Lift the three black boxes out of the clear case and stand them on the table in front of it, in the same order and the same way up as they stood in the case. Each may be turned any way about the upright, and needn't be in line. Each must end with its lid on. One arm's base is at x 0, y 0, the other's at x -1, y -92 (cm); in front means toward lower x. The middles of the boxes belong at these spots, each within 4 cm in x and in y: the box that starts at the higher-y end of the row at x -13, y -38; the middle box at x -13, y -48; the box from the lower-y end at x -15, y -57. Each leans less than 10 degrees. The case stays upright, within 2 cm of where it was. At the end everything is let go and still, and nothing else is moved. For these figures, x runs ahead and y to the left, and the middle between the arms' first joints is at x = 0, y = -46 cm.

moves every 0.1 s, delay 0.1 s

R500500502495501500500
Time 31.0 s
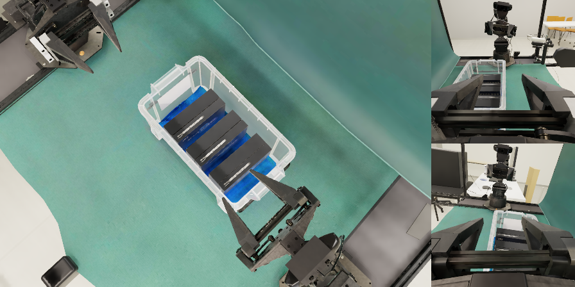C575 R509647274431498572572487568057 L452647332566499425425500434056

R501501503491501500500
R501499507483503501500
R501497510476504502500
R502499512471507503500
R502503512469509503500
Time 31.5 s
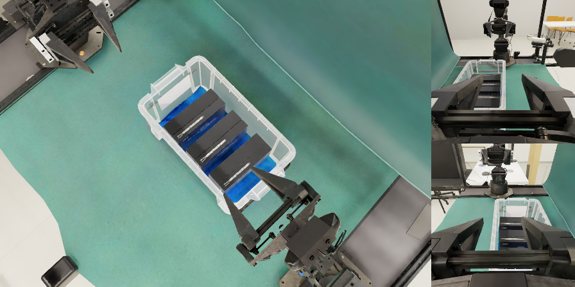C575 R510650276434515573575503566057 L452647332566499425425500434056

R502505513468511502500
R502506513469512500500
R503508513470513500500
R503510513471515501500
R503511513472517501500
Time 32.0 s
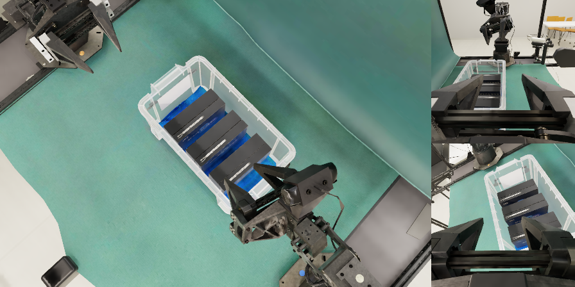C575 R512655282446550567584536541057 L452647333566499425425500434056

R502513512472517501500
R503515513473518499500
R503517513473520499500
R503519513474521499500
R503521513474522498500
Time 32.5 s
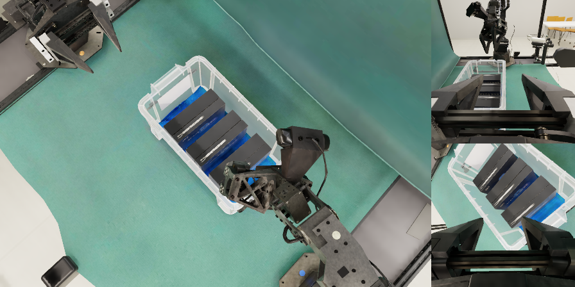C575 R513666287463578551589545495057 L452647333566499425425500434056

R503523513476523497500
R502525512476524496500
R502527512478524494500
R503529513478524493500
R503527512481522493500
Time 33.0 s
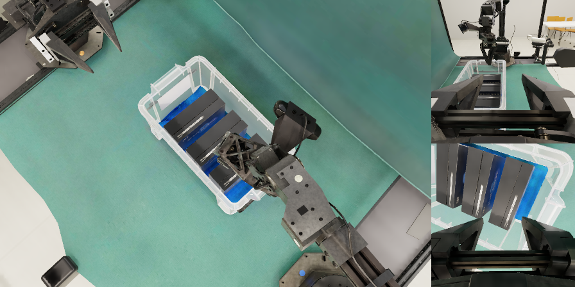C575 R515680292483595525579528446057 L453647333566499425425500434056

R503524511484520494500
R501514508491513496500
R500506506495508497500
R500500503498504499500
R500496502
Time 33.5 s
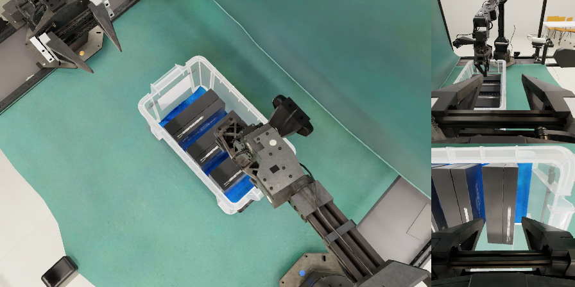C575 R516690295494599508566510426057 L453647333566499425425500434056

R501495502
R500494501
R500494501
R500494501
R500494502
R500495501
R500496501
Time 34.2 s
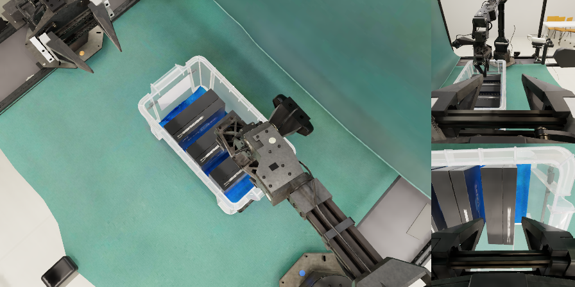C575 R516690295494600507565509424057 L453647333566499425425500434056

R500496501
R500498501
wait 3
R498501500
R496503500500499500500
R495506499
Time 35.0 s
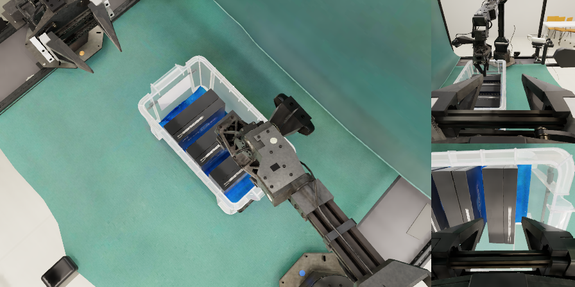C575 R516690295494599508565510424057 L453647333566499425425500434056

R496508500499499499500
R496511499498499498500
R497513498497499498500
R497519498496498497500
R497525498494499496500
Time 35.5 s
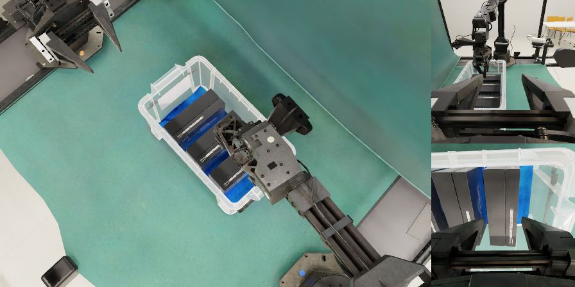C575 R515692296495600507564509424057 L453647333566499425425500434056

R497526498494499496500
R498524497494499496500
R499518497496499497500
R499515497497499498500
R499514497497499498500
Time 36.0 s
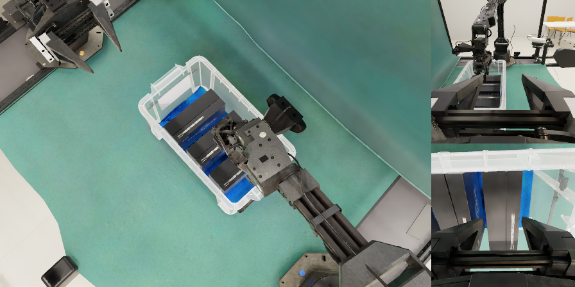C575 R515696296497600503565504424057 L453647333566499425425500434056

R499514497497499498500
R499511496498499499477
R499509496498499499477
R499501496498499499486
R499493496
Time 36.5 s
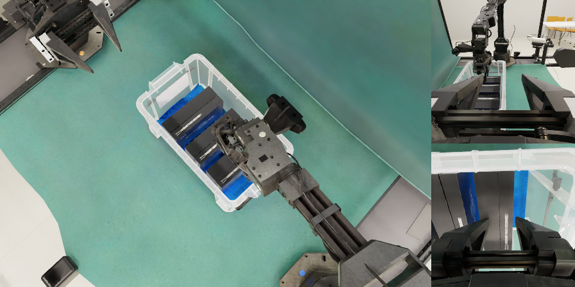C575 R515696296498600503565504424037 L453647333566499425425500434056

R498471496
R498451498
R498434498
R498428497
R498428497 L503500499500499504500
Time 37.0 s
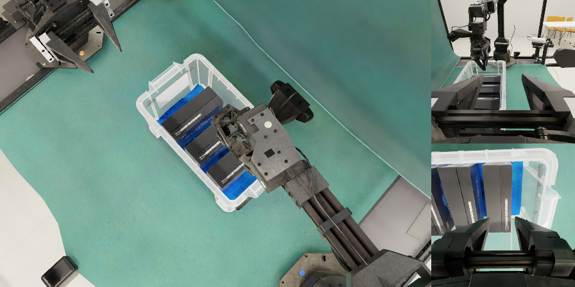C575 R515679296498600502565502424035 L453647333566499425425500434056

R498429497 L506501498501499509500
R493442491 L512501496501497517500
R486455484 L518502495502495523500
R470475471 L521504495502493528500
R458488460 L522505495502491530500
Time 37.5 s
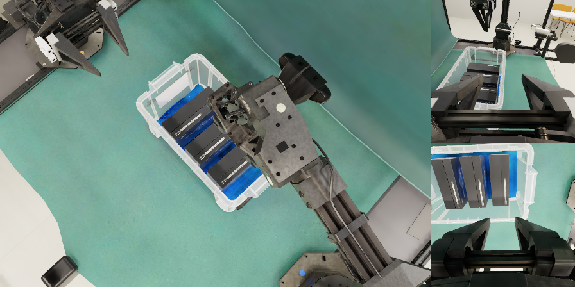C575 R513653293498600502564502423035 L456649331567516428429485431056

R449497451 L522508495502490531500
R446499447 L522510494503489530500
R446500445 L522512495503487529500
R446501446 L522513495503486528500
R452509453 L522515495503485527500
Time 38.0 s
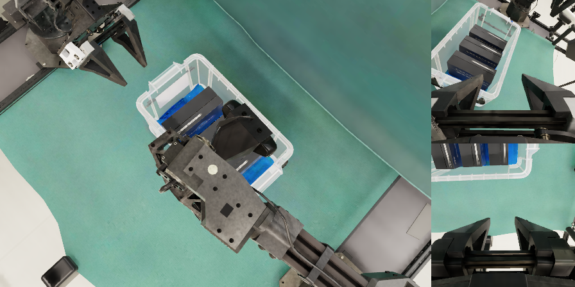C575 R490650273497600502564504423035 L465655329562551440456459420056

R459515459499498498500 L523516496503484527500
R473532473 L522518496504483527500
R483547484 L521519496504482526500
R492566493 L521522496505481525500
R497577497 L521523496505481524500
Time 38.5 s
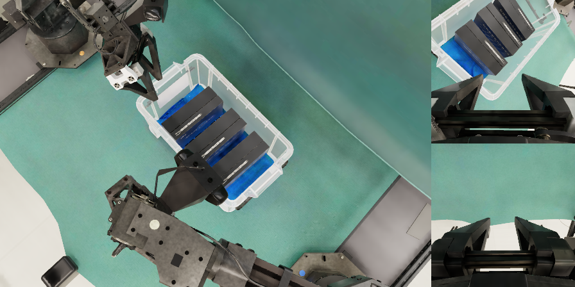C575 R476659260496600502565504424035 L474666326545579459499455411056

R500582496499499497500 L521526497506480524500
R501582495499499497500 L521527497507479523500
R502573495 L520529496508478522500
R502564495 L521531496509478521500
R502550495 L519528497509480518500
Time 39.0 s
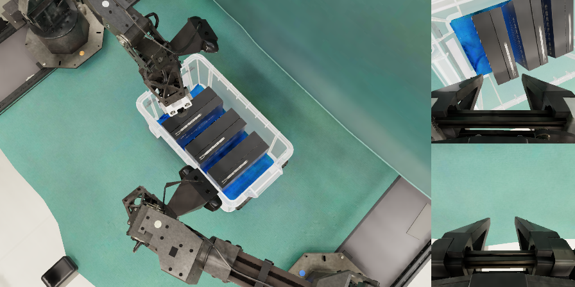C575 R475690260496600502565504424035 L483682323521596481543474413056

R503541495 L517524498508482515500
R504531495 L512513499505488509500
R505526494499499497500 L507506500504492505500
R505517494 L505496500501496501500
R505513494499499497500 L502492501
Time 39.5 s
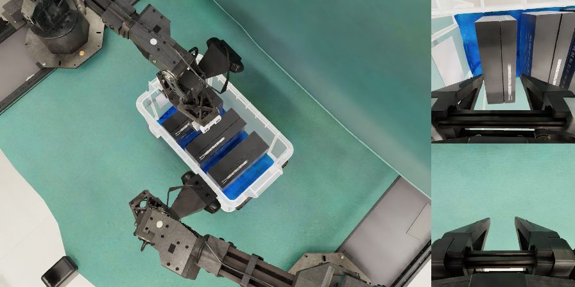C575 R474702261496600502565504424035 L488693322504600495563493422056

R504509494499499497500 L502489501
R504509495499499497500 L501489501
R504509494498499497500 L502489502
R504508494498499498500 L502489502
R504506496 L502490501
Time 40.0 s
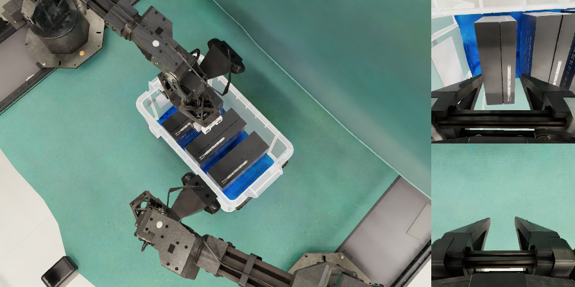C575 R475703260497600502565504424035 L488693322503600495563494423056

R502504497 L501491500
R501503498 L501493500
L500496500
L499498500
hold
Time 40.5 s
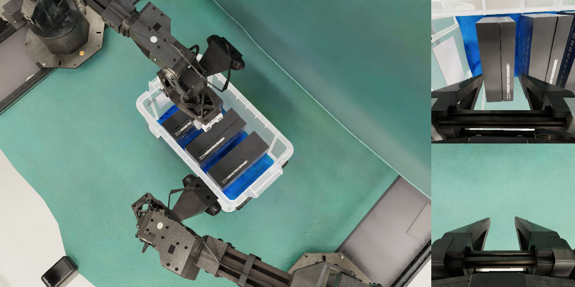C575 R475705259498600501565502424035 L489691322505600494564492423056

hold
hold
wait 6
R500499500500500500521 L499502503
R500499500501500500521 L497503504
R500500500501500499513 L497503505501500501500
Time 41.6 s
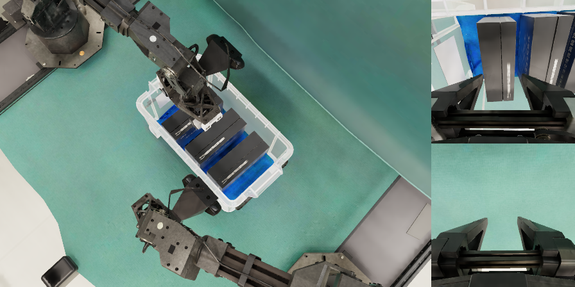C575 R475705259498600501565502424049 L488691322505600494564492423056

L498503505
L499502504
L499502503
L500501503
L500501503
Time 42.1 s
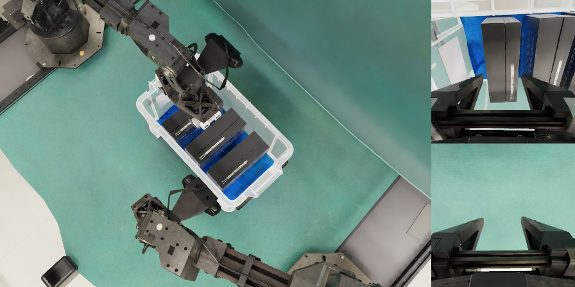C575 R475705259498600501566502425056 L488692323504600495564493423056

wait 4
L500501500
L501503500
L501504500501500501500
L501506500
L501513500502500502500
L501521499502500504500
L501524500503500505500
L501523500503500504500
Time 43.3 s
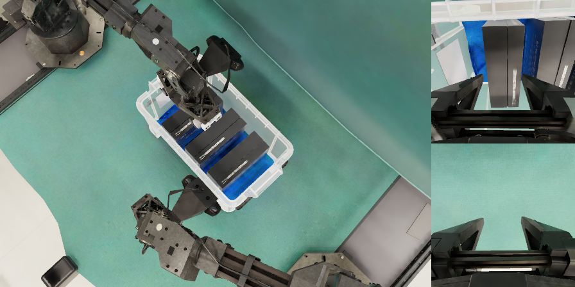C575 R475705259498600501566502425056 L488695324502600497564496423056

L500515498
L501508498
L500505499
L500505498
L500503498500500501477
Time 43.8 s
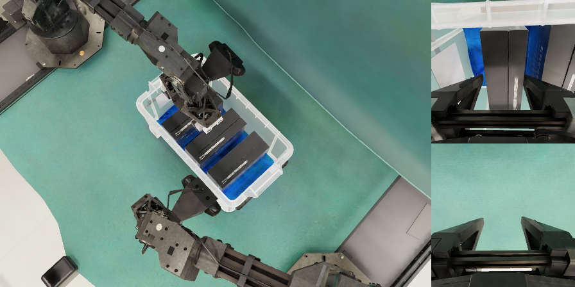C575 R475705259498600501566502425056 L488699324500600499564499423056

L500500498500500500477
L500490498500500500483
L501480498499500500483
L501456498499500499483
L503435497
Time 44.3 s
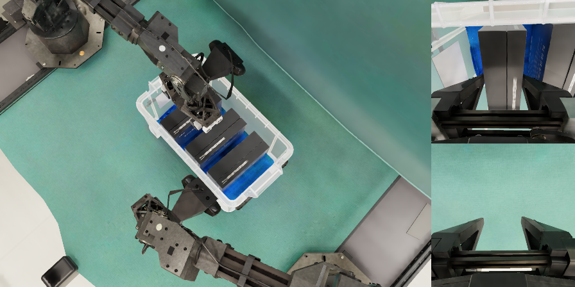C575 R475705259498600501566502425056 L487696325498600500564501423051

L502420497
L502414497
L500416498
L499417498
L487438492
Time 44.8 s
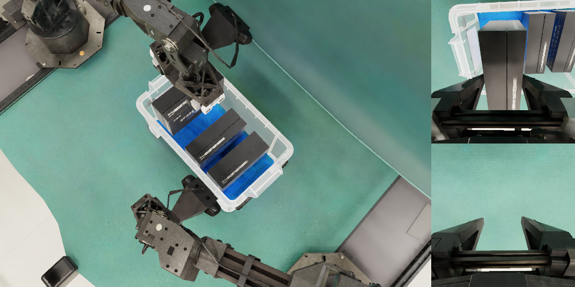C575 R475705259498600501566502425056 L488664324499600499564500423051

L476458485
R500491500 L456479471
R500481500 L440487460
R500458501 L429492456
R499439501 L426496457
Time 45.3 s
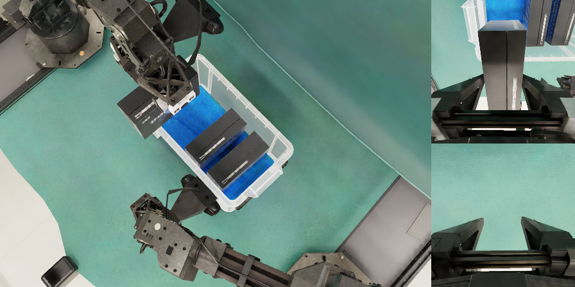C575 R476702259500600501566501424056 L473651316500600499565499424051

R506432507501500503500 L430499461
R513433513502500503500 L434501464
R527448527502500503500 L451515473
R537461539502501502500 L465529482
R548478551502502502500 L483551491
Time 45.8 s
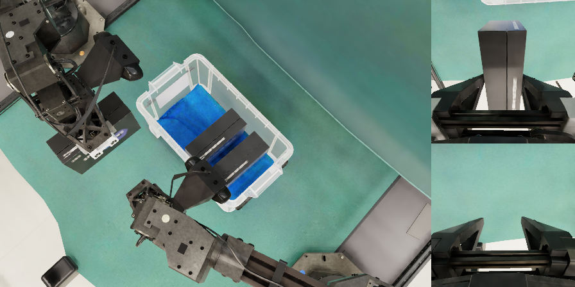C575 R481678264498600502566503425056 L446654301500600499564499423051

R553488556503502502500 L493567497
R557497557503502502500 L496576499
R558502555 L496578499
R550514547 L497570499
R542526539 L497566499
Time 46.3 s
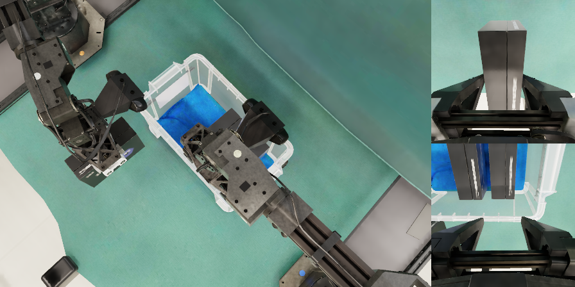C575 R504674288496600505565507425056 L444683299501600498564498423051

R528538525 L497552500
R517546514 L497542500
R508540506 L497530499
R505534502 L497523499
R504521500 L497514500
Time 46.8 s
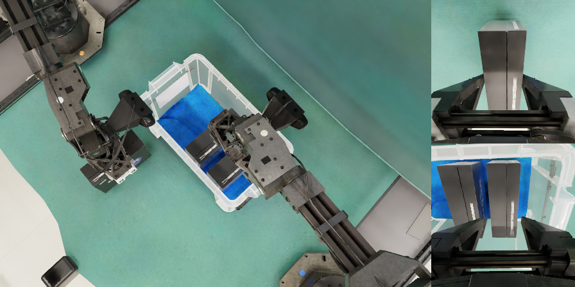C575 R513689297495600506565508424056 L444701299501600497564498423051

R504511499 L496509500
R503506499 L496506500
R503505499 L496505500
R504504500 L496505500
R503503499 L497504500
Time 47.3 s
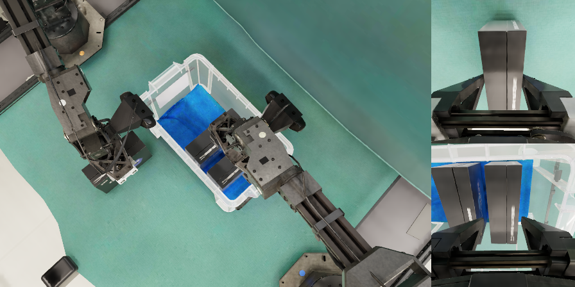C575 R513692297495600506565508424056 L444703299501600498564498423051

R503503499 L497504500
R502502500 L497501500
L498501500
hold
hold
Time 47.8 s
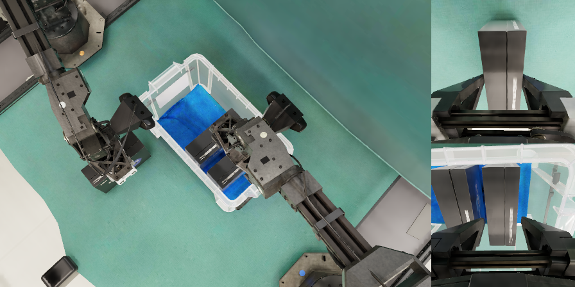C575 R514692297496600506565507424056 L443704299500600499564499423051

hold
hold
R500502499 L500500500500500501514
R501504499499498500500 L500500500500499500506
R501504499 L500500500500500500505
R502506499499499499500
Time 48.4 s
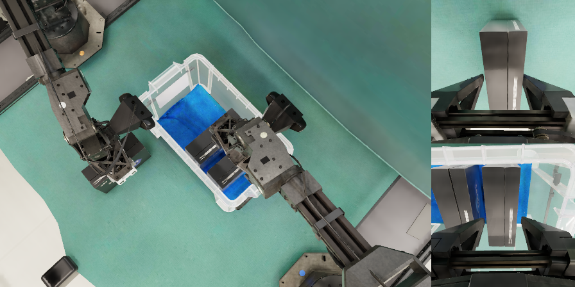C575 R514693297495600505566507425056 L443704299500600499564499424055

R502512499497500497500 L500495499
R501518499496500497500 L500491499498500499500
R502519499495501497500 L501482499496500498500
R501516500496501497500 L501473498494500497500
R501509500 L498462502496500498500
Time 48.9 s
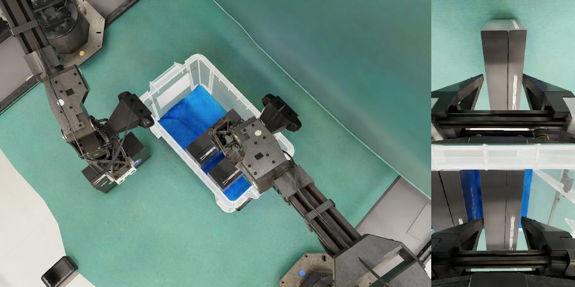C575 R514699297498600501567502426056 L443702299501600497565497424055

R501503501 L496454506
R500503501 L488454515
R501503501 L481458522
R500500501501500500478 L471471533
R500498501501501500478 L464484543
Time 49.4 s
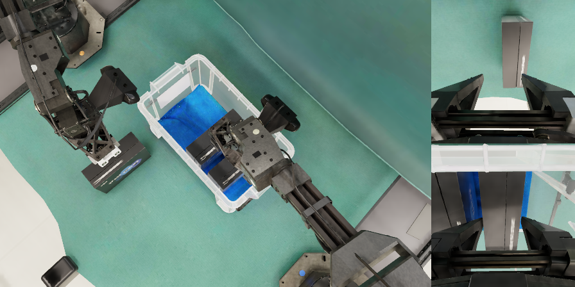C575 R514700296499600499567500426053 L438685306502600494565495424055

R500499500501501500484 L469493538
R500499500501500500484 L477498530
R500498501501501500484 L488501517
L496501507
R500498501 L500501502
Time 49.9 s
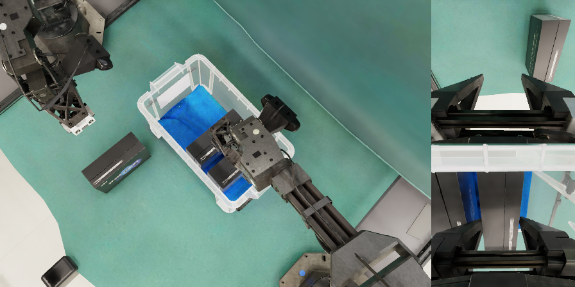C575 R514700296499600499567500426051 L428682319502600494564494424055

hold
hold
hold
hold
hold
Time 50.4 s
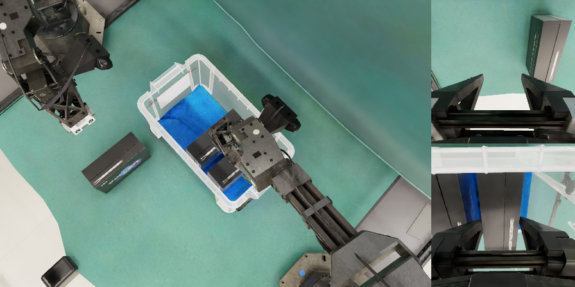C575 R514700297499600500566500425051 L428682319502600494564494424055

R500490500
R500481500
R499460501
R497442502
R497427503
R497421502
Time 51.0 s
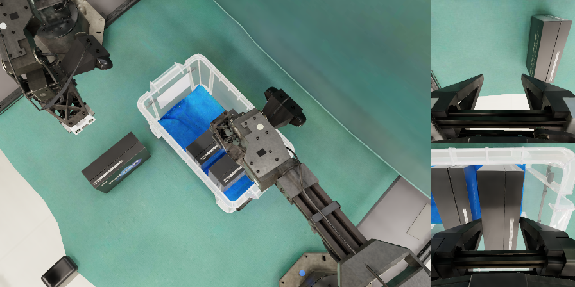C575 R515688296500600499566499425051 L428682319502600494564494424055

R498420501
R498420501
R491434494
R485448487
R470468471
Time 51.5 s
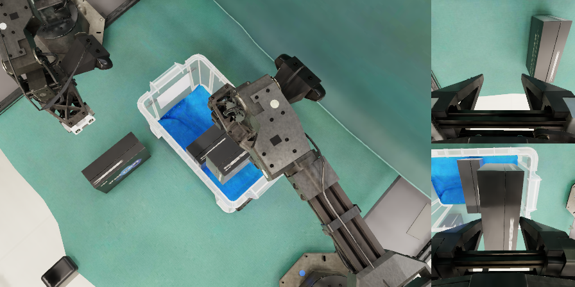C575 R515660296500600499565499424051 L428682319502600494564494424055

R458482459
R450489451501497502490
R447491447501497502490
R446493445
R446494445
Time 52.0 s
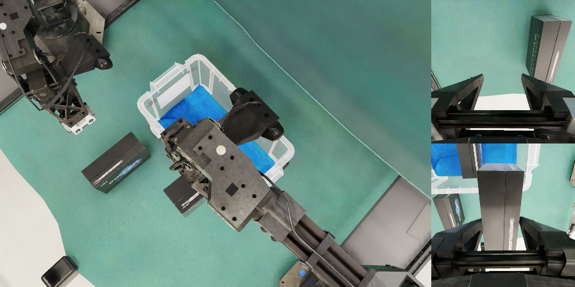C575 R495653277500600500565500424051 L428682319502600494564494424055

R452501452
R458508459
R472525475
R482541486
R492560493
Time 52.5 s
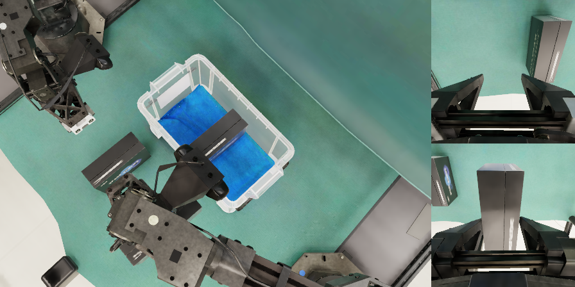C575 R477657260498600501566502425051 L428682319502600494564494424055

R496570496
R498574497
R499575497
R499567497
R499558497
